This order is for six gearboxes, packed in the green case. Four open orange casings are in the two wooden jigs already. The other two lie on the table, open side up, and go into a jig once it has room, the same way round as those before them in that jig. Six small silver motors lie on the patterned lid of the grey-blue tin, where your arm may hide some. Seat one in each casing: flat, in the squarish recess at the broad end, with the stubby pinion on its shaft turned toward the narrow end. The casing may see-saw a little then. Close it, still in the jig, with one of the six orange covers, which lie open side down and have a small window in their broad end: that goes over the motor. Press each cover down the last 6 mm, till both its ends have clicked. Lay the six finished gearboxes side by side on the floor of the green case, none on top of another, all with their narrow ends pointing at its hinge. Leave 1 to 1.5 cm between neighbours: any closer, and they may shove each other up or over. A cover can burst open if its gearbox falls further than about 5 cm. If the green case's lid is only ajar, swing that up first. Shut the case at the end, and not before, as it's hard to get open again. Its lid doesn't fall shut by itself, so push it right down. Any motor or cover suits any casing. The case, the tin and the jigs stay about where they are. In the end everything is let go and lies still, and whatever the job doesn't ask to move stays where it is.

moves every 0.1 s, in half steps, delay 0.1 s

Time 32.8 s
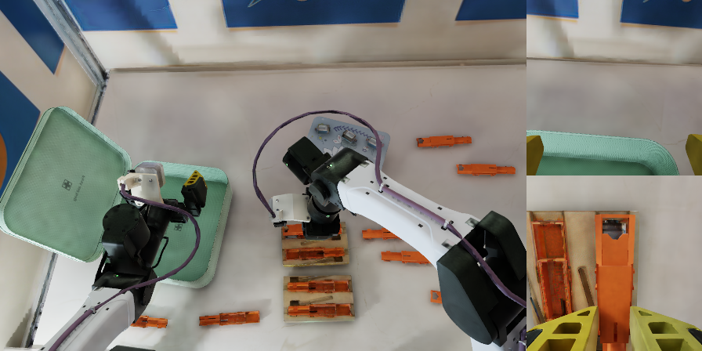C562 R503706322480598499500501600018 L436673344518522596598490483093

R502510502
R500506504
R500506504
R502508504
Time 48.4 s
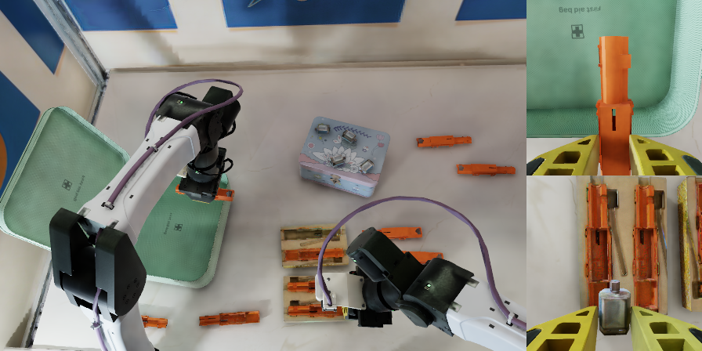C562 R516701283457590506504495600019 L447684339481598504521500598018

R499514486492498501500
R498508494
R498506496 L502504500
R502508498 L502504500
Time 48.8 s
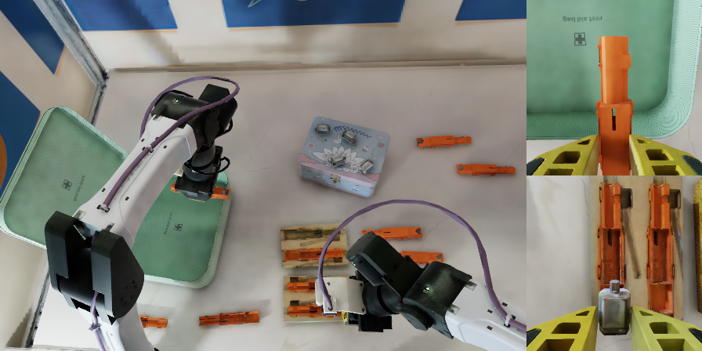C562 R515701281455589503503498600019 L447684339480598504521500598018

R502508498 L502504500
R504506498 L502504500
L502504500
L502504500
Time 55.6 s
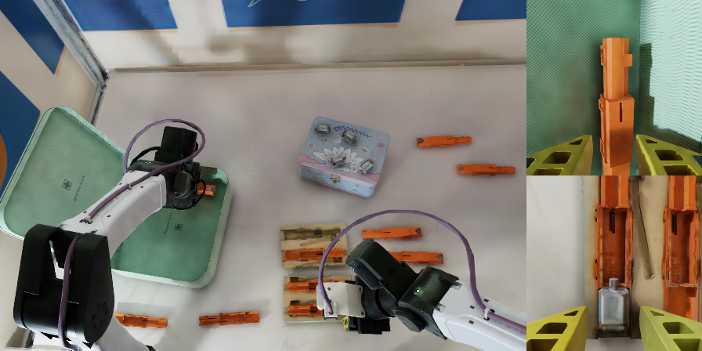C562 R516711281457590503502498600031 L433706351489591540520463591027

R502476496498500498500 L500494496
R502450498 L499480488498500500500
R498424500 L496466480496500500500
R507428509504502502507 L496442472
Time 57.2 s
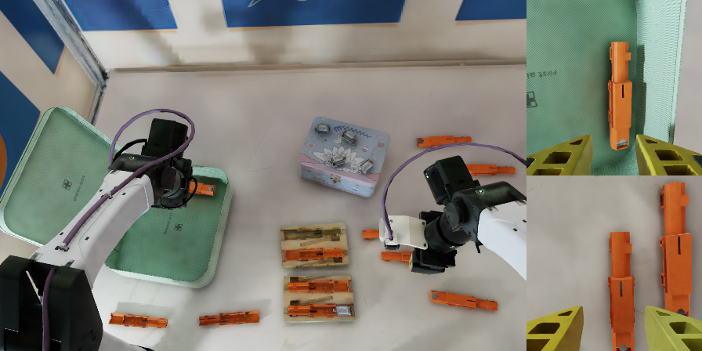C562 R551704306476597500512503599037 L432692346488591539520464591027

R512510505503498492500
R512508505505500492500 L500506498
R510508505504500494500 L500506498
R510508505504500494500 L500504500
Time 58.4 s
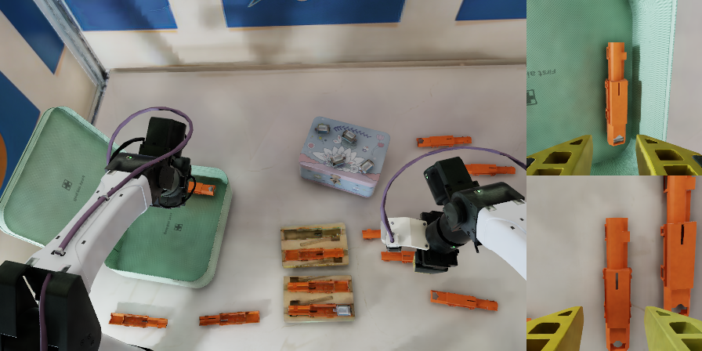C562 R553705306480598501511501599037 L432692346488591539520464591027

L500504498
L500504498
L500504498
L500504498
L500504498
L502504498
L502504498
L500504498
L500504498
L502504498
L502504498
L500504498
R502502502 L500504498
R502506502 L500504498
R508516503500498500500 L500504498
R513526507502496498500 L500504498
R511530509
R507534509
R505534510
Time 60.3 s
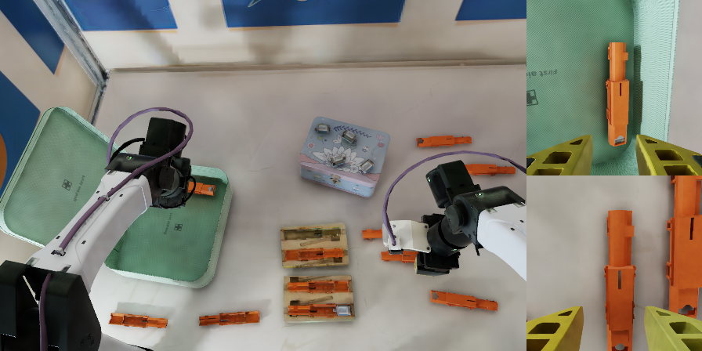C562 R554708306480598501510501600037 L432692345488592539520464591027

R505534510
R505526510
R503518510
R505512510
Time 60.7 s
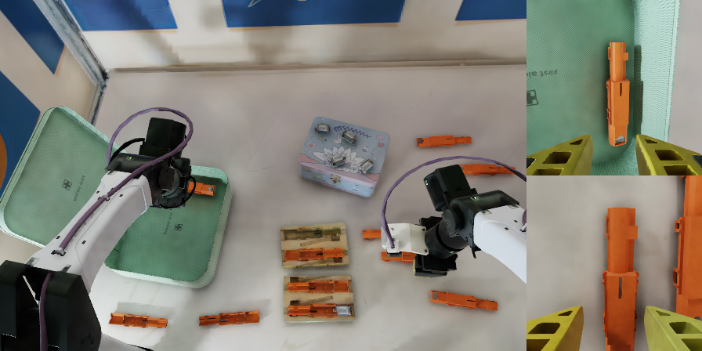C562 R554711306480598501509501600037 L432692345488592539520464591027

R505510508
R504510506
R504510506
R504508504
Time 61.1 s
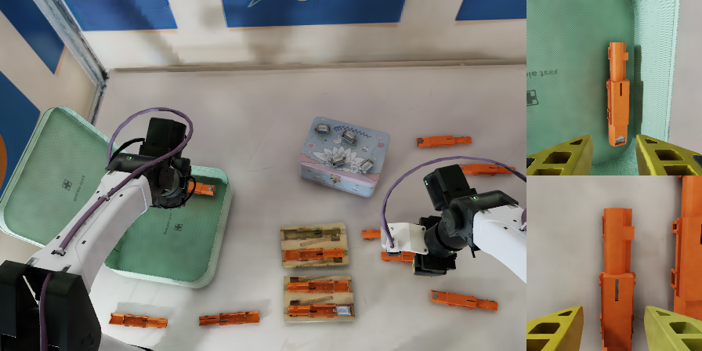C562 R554712307480598501509501600037 L432692345488592539520464591027

R504504504
R502500504
hold
hold
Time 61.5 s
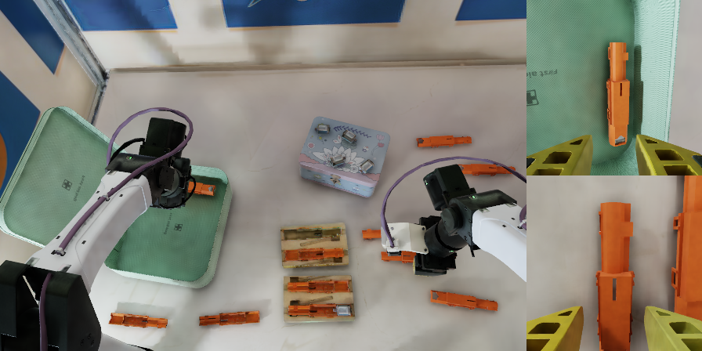C562 R555713307481598501509501600037 L432692345488592539520464591027

hold
R498500502500500500472
R498500502500500500472
R498498502500500500485
R498498502500500500492
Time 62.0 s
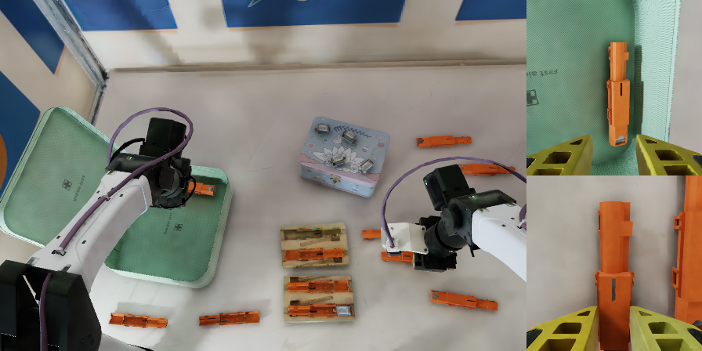C562 R555713307481598501509501600018 L432692345488592538520464591027

R498498502500500500492
R500498502500500500492
R500498502
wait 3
R500484500
R500468500
R498448496
R497434490
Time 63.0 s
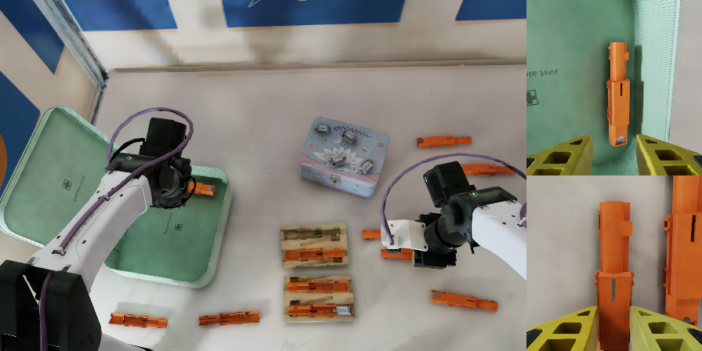C562 R554710309481598502509500600018 L432692345488592538520464591027

R478442474
R461454463
R423466440498498502490
R396472426498498502490
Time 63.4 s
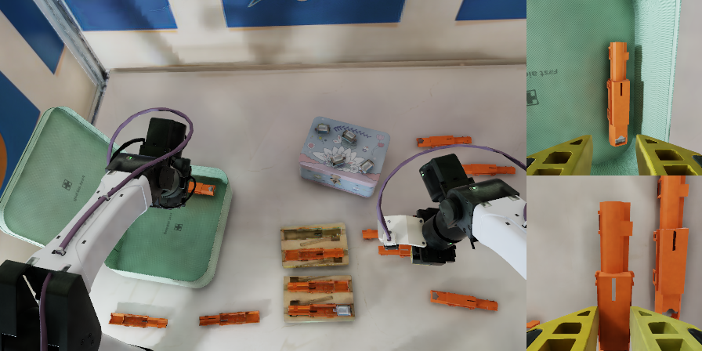C562 R549704307481598501506500600018 L432692345488592538520464591027

R375474414
R368478406498506500490
R370480408496510500490
R371478416498514500490
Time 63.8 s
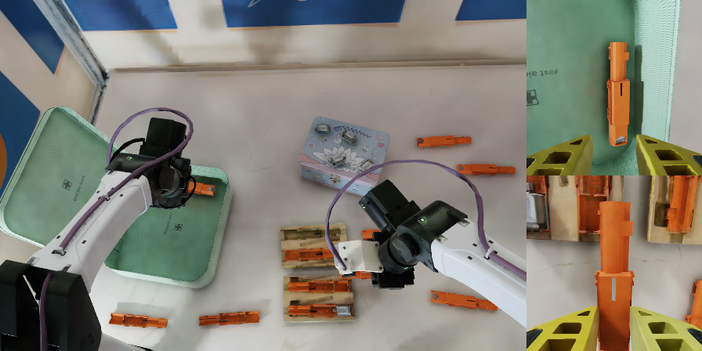C562 R523701291481598498496501600018 L432692345488592538520464591027

R385476437502516502490
R396482450502516502490
R433498469500516500490
R459504483500516500490
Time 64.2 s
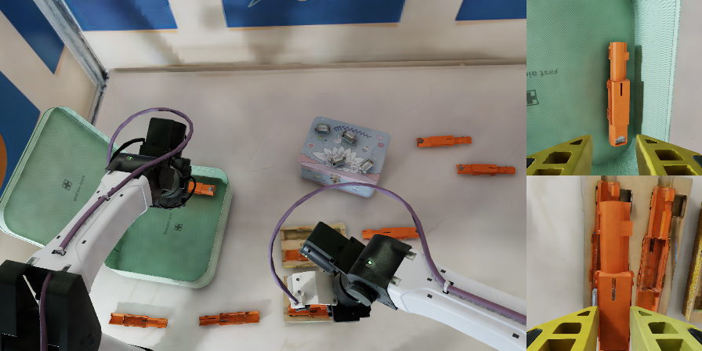C562 R508699282481598498496501600018 L432692345488592538520464591027

R480514498502514502490
R486522503502510504490
R488526503504506504490
R492534499
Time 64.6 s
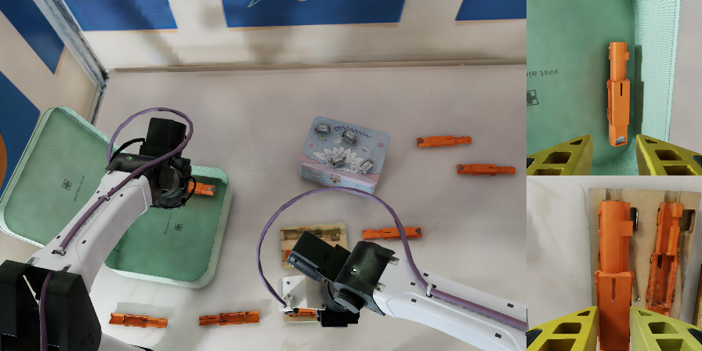C562 R506701282481598499500501600018 L432692345488592538520464591027

R498528494
R498520494
R496512496
R498510494
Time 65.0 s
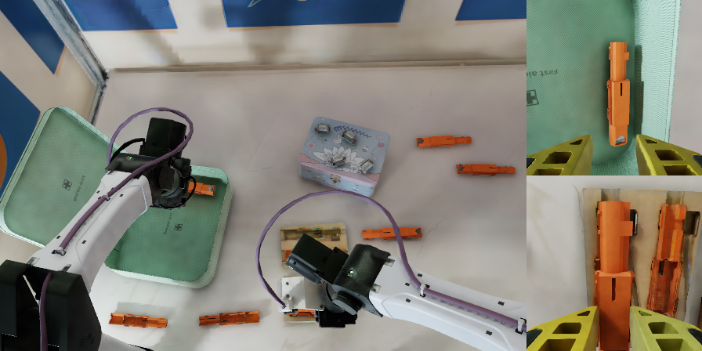C562 R506704283481598499501501600018 L432692345488592538520464591027

R500510494
R501510492
R502508494
R500504498
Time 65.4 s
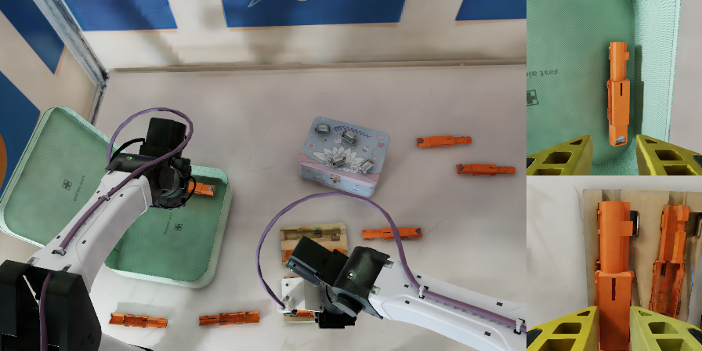C562 R506705282481598499501501600018 L432692345488592538520464591027

hold
hold
hold
hold
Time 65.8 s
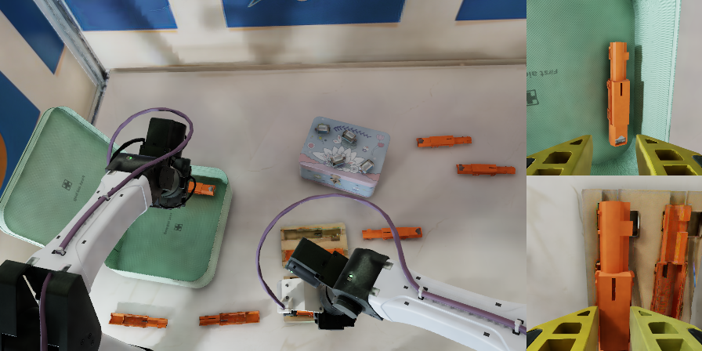C562 R506705282481598500502500600018 L432692345488592538520464591027

hold
R500500498
R498500498
R496502498
R496506500
R498510500
R500514502
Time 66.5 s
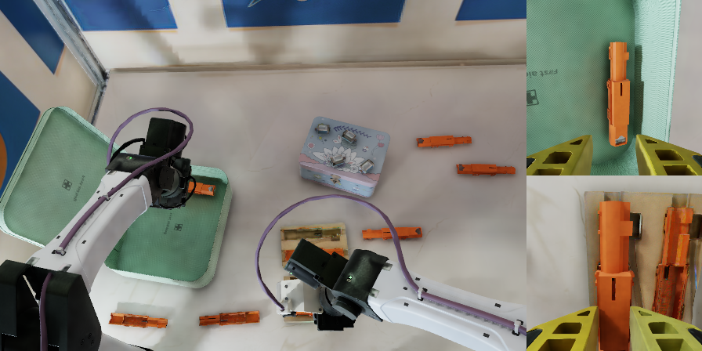C562 R505705282480598500502500600018 L432692345488592538520464591027

R500516500
R498516502
R502518500
R504520500
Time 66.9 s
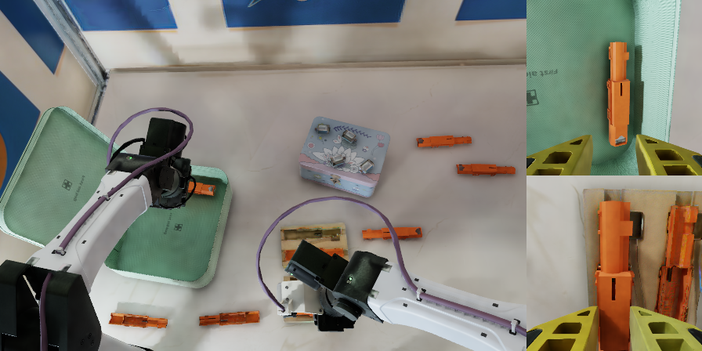C562 R506707281480598500502500600018 L432692345488592538520464591027

R515526493495500492490
R525534488493500487490
R537544483490500481490
R545552480488500477490
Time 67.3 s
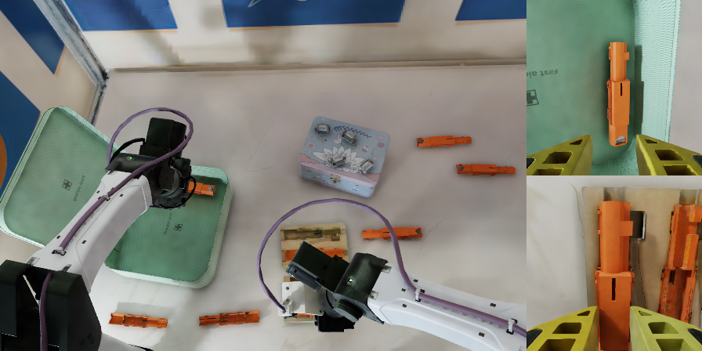C562 R506709281480598500502500600018 L432692345488592538520464591027

R543546481488500477490
R543544481488500477490
R543544481488500477490
R543544481488500477490
R543544481490500479490
R541542483490500479490
R525530490493500487490
R510516497496500494490
R502510500498500498490
R494504504500500502490
R496504502
R498506502
R498506502
R498506502
R496506502
R498506502
R498506502
R498506502
R496502502
R498498502
R498498502498500500514
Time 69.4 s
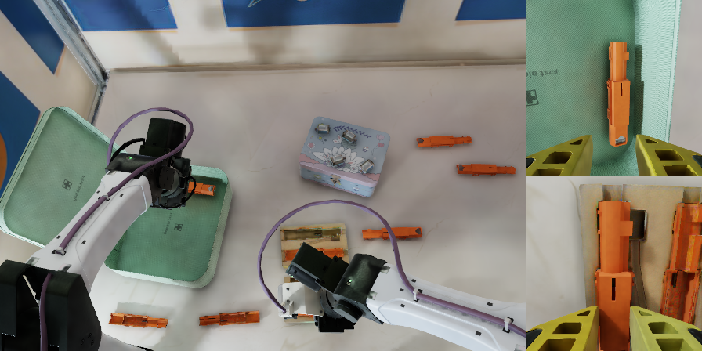C562 R506709281481598500502500600018 L432692345488592538520464591027

R498498502498500500514
R496498502498500500512
hold
hold
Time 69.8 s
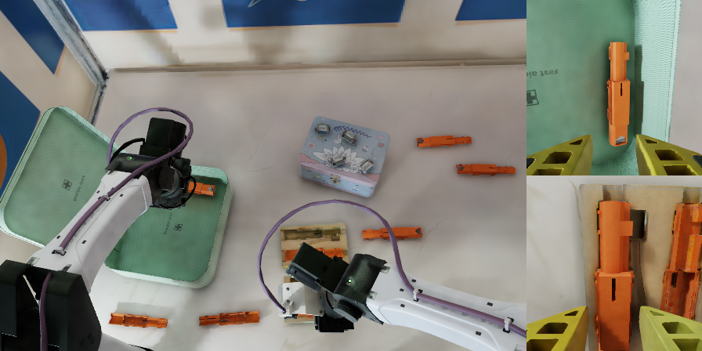C562 R506709281481598500502500600031 L432692345489592538520464591027

R498498504
R496496504
R494494504
R498480500500500500500
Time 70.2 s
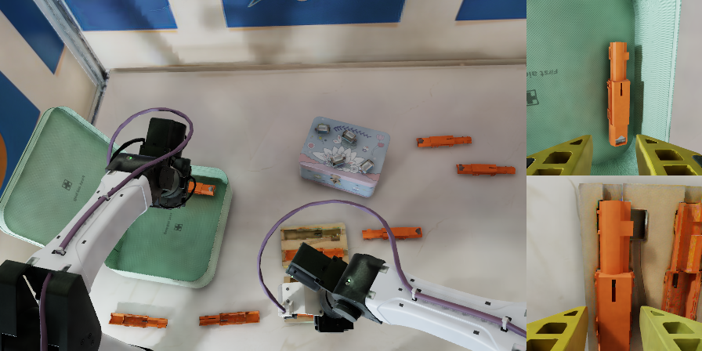C562 R506709282481598500502500600031 L432692345489592538520464591027

R504468498
R510450495498500496500
R514434495498500494500
R521440512499494492500 L502498500498502502507
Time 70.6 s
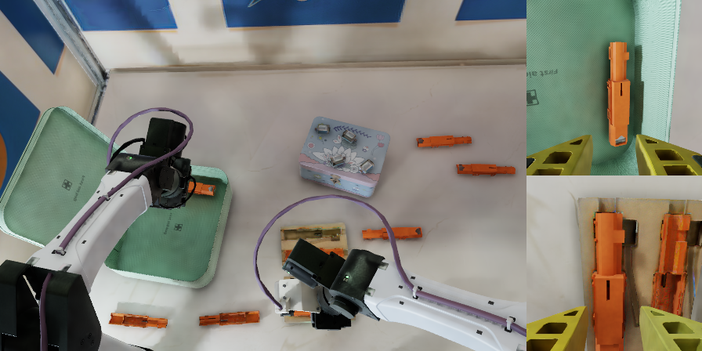C562 R504704282481598500502500600031 L432692345488592538520464591027

R530452528503490492500 L504498498498502502507
R551464564507478483500 L517492487495518506500
R564470595512468475500 L532484475491534511500
R572470627514458469500 L560476449485568519500
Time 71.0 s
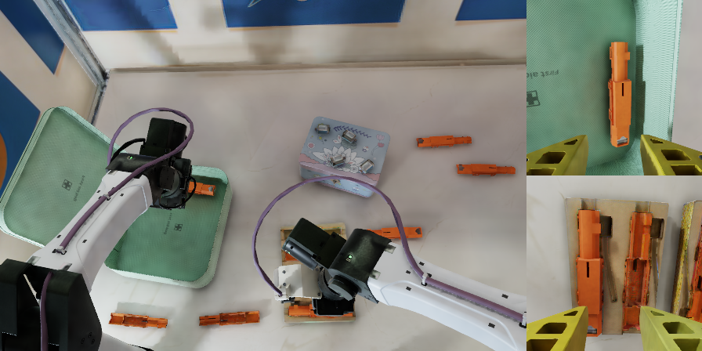C562 R507696292483599503497497600031 L432693344488592537524467591033

R579476638515450461500 L588468427480596524500
R587478639513444457500 L609462407478622528500
R589476639510440453500 L616460396478636528500
R591474635506438451500 L618462392482646526500
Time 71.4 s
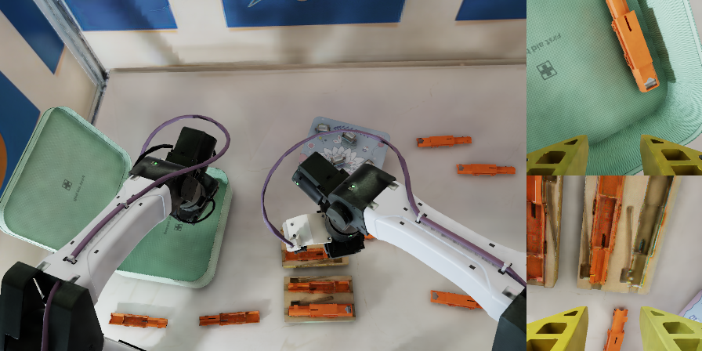C562 R515692319496599511477488597031 L448693332494596529572484568033

R591474633502440450500 L616466390482650522500
R588478621500442450500 L616470390485652517500
R587480611498446450500 L616470390487652513500
R575490578494454456500 L620474392491654509500
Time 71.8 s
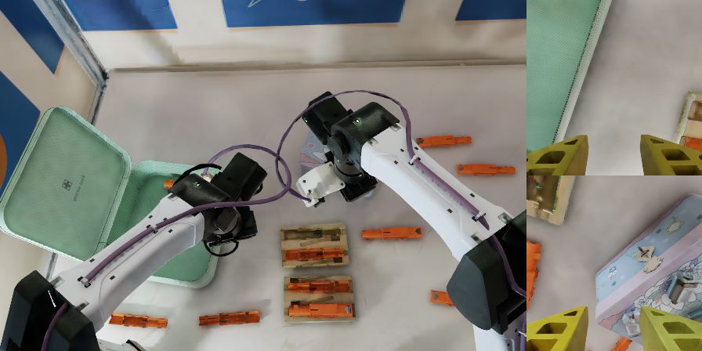C562 R524686345510598520453487587031 L468693315501598519600499499033

R564498553491462463500 L622480396492654505500
R550516518485474469500 L622494396496656500500
R536526501484482477500 L622508396496656498500
R529526490486490481500 L620516400498650494500
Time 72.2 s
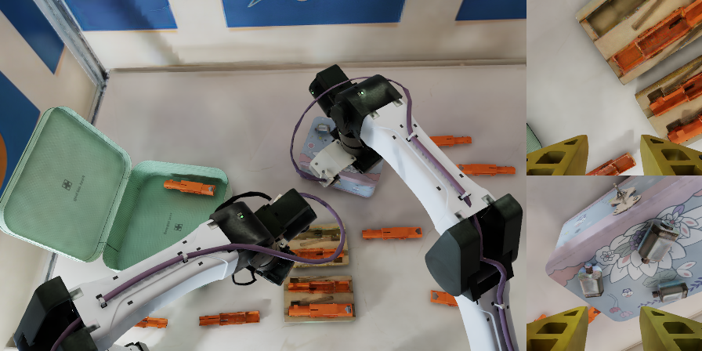C562 R529686354518596521440493580031 L486694297508599510570501429033

R525518488489494487500 L625514408501644488500
R523512488491496489500 L611508429505618482500
R523510488491498489500 L598504446504594480500
R523510488491498489500 L572504470504562480500
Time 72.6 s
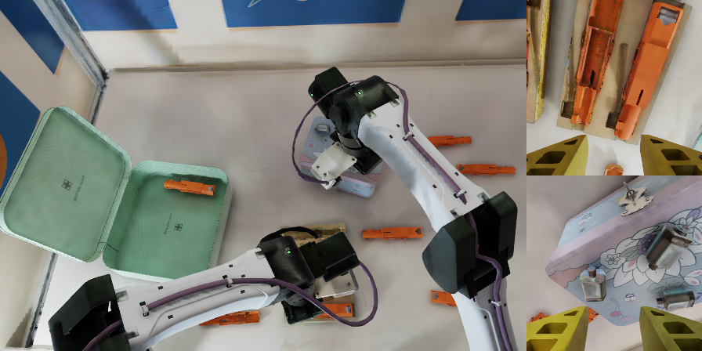C562 R530687354519596521438495579031 L498699284511599501515499401033

R523510488491498489500 L555508486503538482500
R519510490493500491500 L542500493501520484500
R513510493496500494500 L532498493499512488500
R508506495 L523498490499508490500
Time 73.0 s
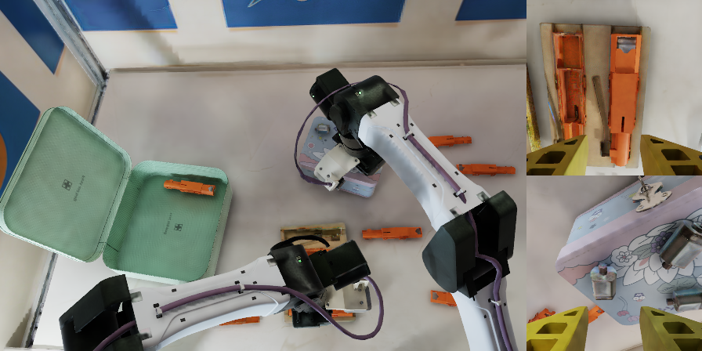C562 R532688353522596519438499578031 L502701283515599501501501400033

R504506496 L521498490497506492500
R502504496 L519496488497506492500
R502504496 L517498489498506494500
L515498489498504494500
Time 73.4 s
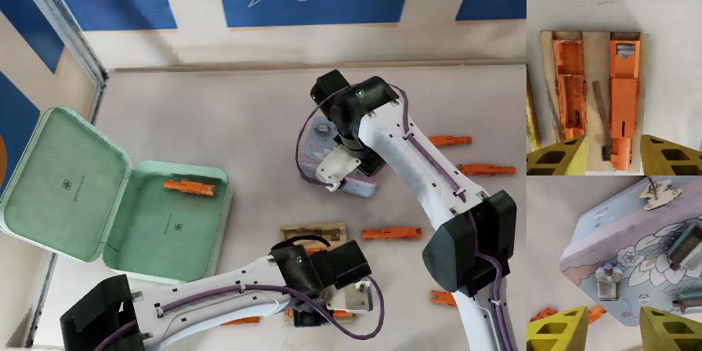C562 R533689352523596517438501578031 L504701283517599500499500400033

L511498493
R498494502 L508498497
R498494502
R498494502
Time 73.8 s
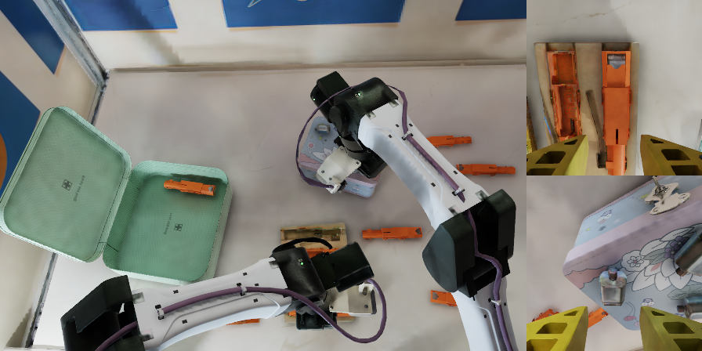C562 R533689352523596517438502578031 L505700282519598499498499400033

R498494502
R498494502
R498494502
R498496502
R498494502
R498494502
R496494504
R496494502
R496494502
R498494504
R498494502
R498494502
R498494502
R498494502
R500498504 L500502500
R502502504 L500506500
R504508506 L500516500
R506514505 L500526498
R506518502 L498532498
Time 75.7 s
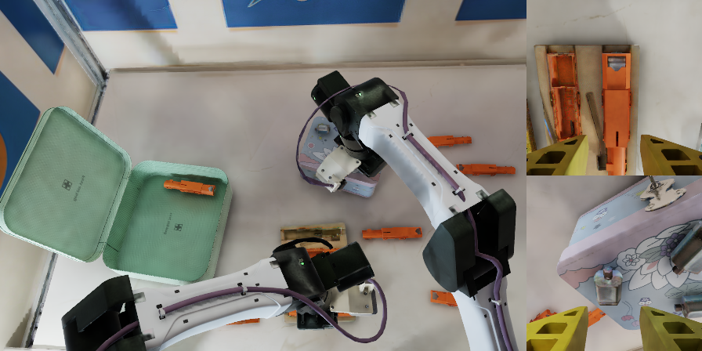C562 R533690353523596518438500579031 L506701282520598499498500400033

R502518500 L494540496
R500516496 L492538495
R500514496 L492534497
R502510494 L494524496
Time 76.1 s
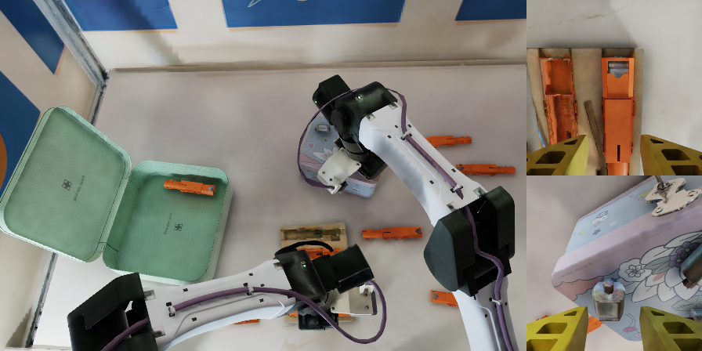C562 R534694353524596516439502579031 L506705282519598499498500400033

R500502496 L494518496
R500494498 L492514495
R498490498 L490514495
R500490496 L488516495
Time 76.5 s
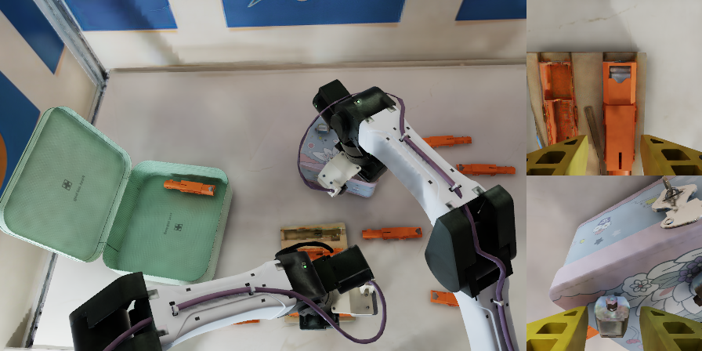C562 R534696353523596517439501579031 L506706282520598500498500400033

R500492496 L490512495
R500492494 L496506496
R500494496
R500496496
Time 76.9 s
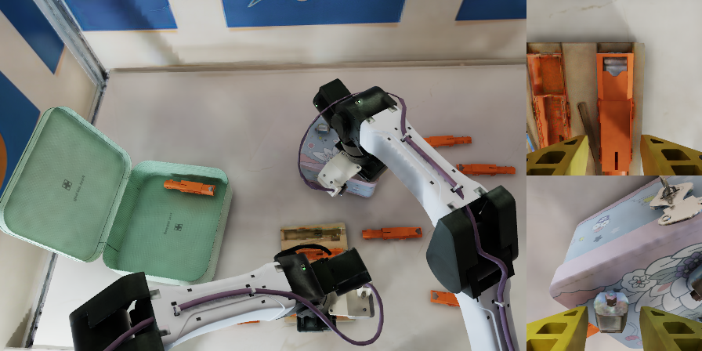C562 R534695352523596517438500579031 L505707281519598499498499400033

hold
hold
hold
hold
L498502500500502502476
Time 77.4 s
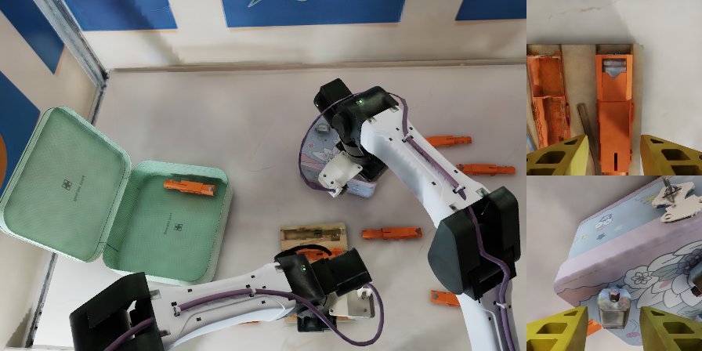C562 R534694352523596518438501578031 L505707281519598499498499400033

L498500500500502502476
L498500500500502500487
L498500500500500500491
L498500500500500500491
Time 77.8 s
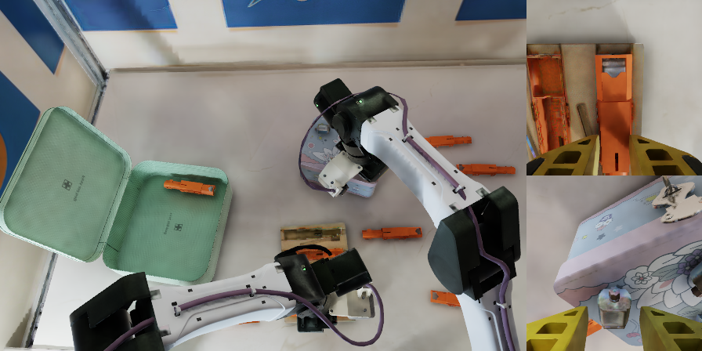C562 R534694352523596517438501578031 L505707281519598499498499400018

L498500500500500500492
hold
hold
hold
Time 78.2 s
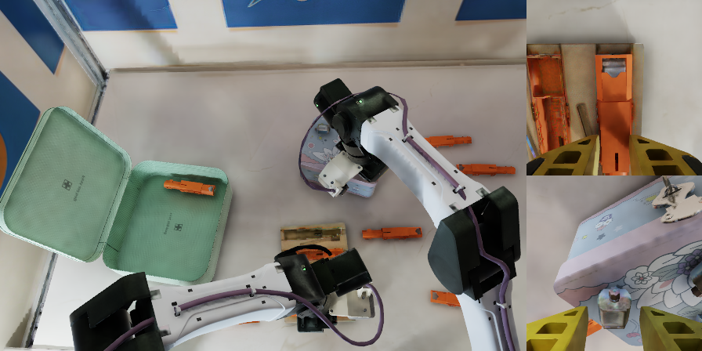C562 R534694352523596517438501578031 L505707281519598499498499400018

hold
L498490500
L496478500
L496468498500500502490
L496456500
L494430498
L494404498500500502490
L488400503
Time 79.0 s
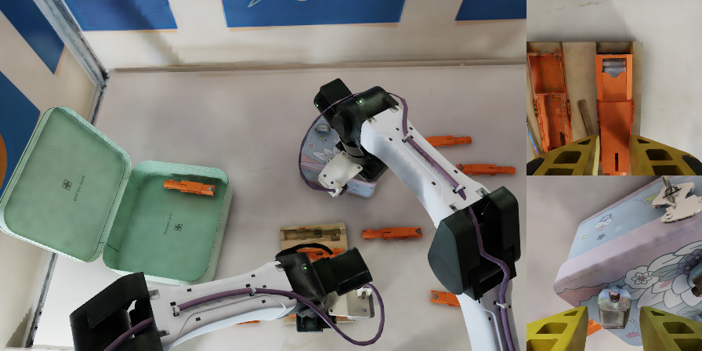C562 R534694352523596517438501578031 L504704281516599498498498400018

L479406508500502498490
L443420521496504498490
L416428533494506498490
R500502500500500500482 L382424552490506497490
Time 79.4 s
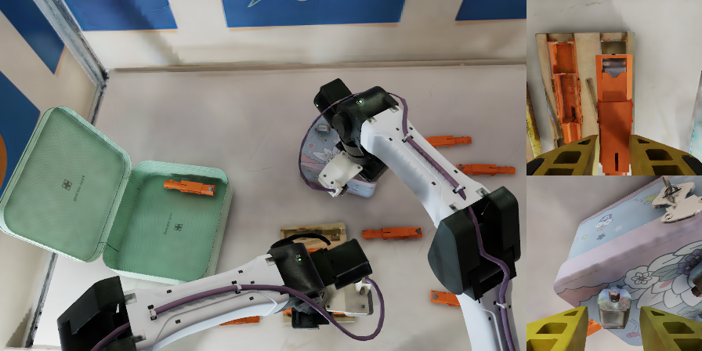C562 R534694352523596517438501578031 L500696284516599497497498400018

R500502500500500500482 L358424552488512497490
R500500500500500500490 L339436545484516501490
R500500500500500500495 L334446537480522502490
R500500500500500500495 L334462531478526502490
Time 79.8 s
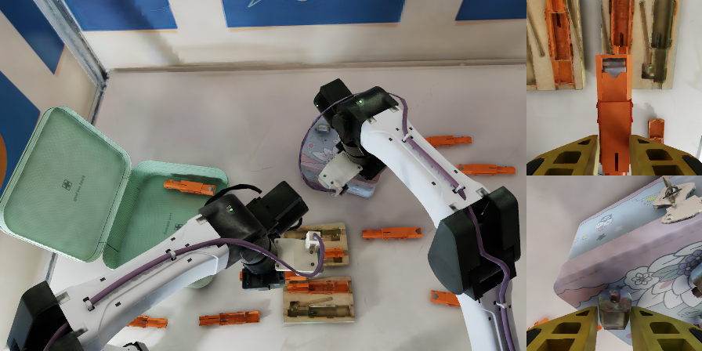C562 R534694352523596517438501578019 L477687298517598494499494400018

R500500500500500500495 L336470527478528500490
R500488500500500500505 L340472527480530496490
R500478500 L346474528479530494490
R500452500502500500500 L358482532479530494490
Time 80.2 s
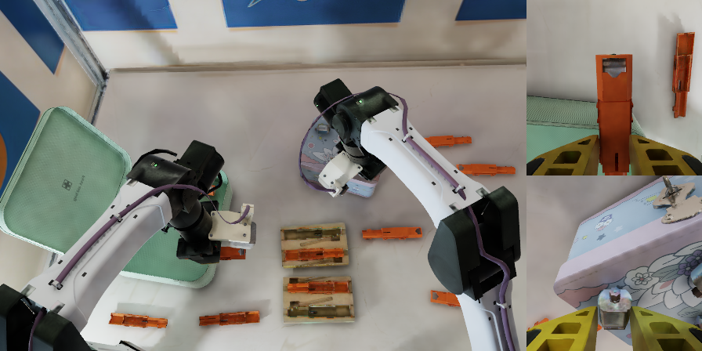C562 R534694352523596518438500578019 L449686308514598485496486401018

R500430498504500502500 L368490535479530494490
R496444480500506502500 L397500518481528493490
R497468458496510502500 L416504509484526495490
R487492419490522505500 L449520486480522498490
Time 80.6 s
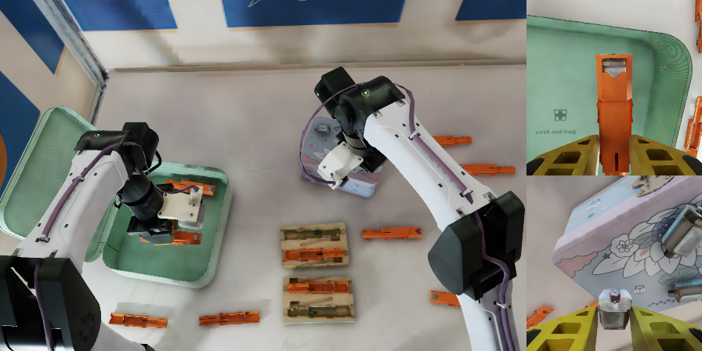C562 R534687353522596520439497579019 L430689316516596477489479403018

R473500390491532509500 L470534474474516500490
R455510365493544515500 L481546465470510502490
R444518358498554520500 L485554459468506503490
R442530356500560522500 L485546465476504504490
